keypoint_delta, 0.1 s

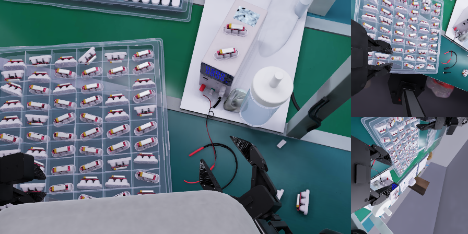R 85 696 158, -46 25 85, 73 -44 52, 74. L -305 800 95, 33 94 5, 14 0 -99, 30. Camera 891, 0 95 31, 100 0 0

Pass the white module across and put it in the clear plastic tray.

R500500500497502498503498502 L485476502501500497499499506
